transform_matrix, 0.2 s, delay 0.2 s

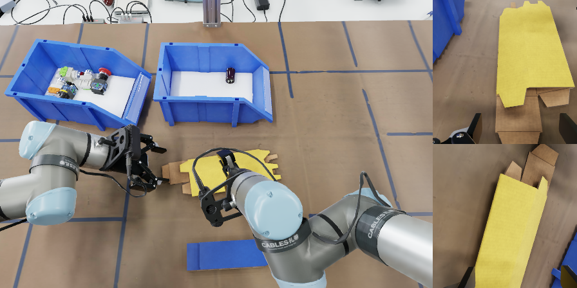R 394 -36 93, 48 15 -86, 77 39 50, 88. L 438 130 57, 10 -70 -70, -99 -14 0, 83. Camera 152 2 771, 44 -1 -90, -2 -100 0
right matrix: -0.414 0.770 0.485 0.394 0.907 0.394 0.149 -0.036 -0.077 0.501 -0.862 0.093; gripper: 0.088
left matrix: 0.095 -0.991 0.099 0.438 -0.698 -0.137 -0.703 0.130 0.710 -0.003 -0.705 0.057; gripper: 0.083

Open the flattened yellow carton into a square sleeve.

right matrix: -0.147 0.840 0.522 0.411 0.989 0.127 0.075 -0.027 -0.004 0.527 -0.850 0.089
left matrix: 0.094 -0.991 0.100 0.439 -0.699 -0.137 -0.702 0.130 0.709 -0.004 -0.705 0.057; gripper: 0.084
